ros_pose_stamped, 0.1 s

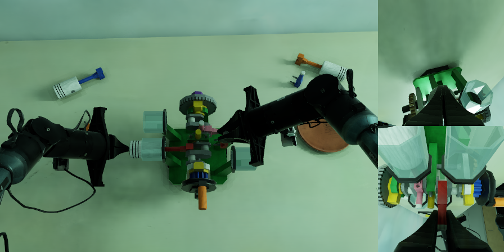R 323 -62 188, 2 73 -69, -100 2 0, 10. L 323 168 122, 25 -51 -82, 95 -2 31, 0. Camera 18 12 855, 44 0 -90, -2 -100 -1
right_pose: {position: {x: 0.3227, y: -0.0617, z: 0.1875}, orientation: {x: -0.643, y: 0.655, z: 0.277, w: 0.284}}
right_gripper: {position: 0.0104}
left_pose: {position: {x: 0.3234, y: 0.1675, z: 0.1220}, orientation: {x: 0.710, y: 0.639, z: -0.079, w: 0.287}}
left_gripper: {position: 0.0000}

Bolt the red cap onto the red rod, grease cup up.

right_pose: {position: {x: 0.3225, y: -0.0618, z: 0.1873}, orientation: {x: -0.643, y: 0.655, z: 0.277, w: 0.283}}
right_gripper: {position: 0.0000}
left_pose: {position: {x: 0.3235, y: 0.1628, z: 0.1220}, orientation: {x: 0.710, y: 0.639, z: -0.079, w: 0.287}}
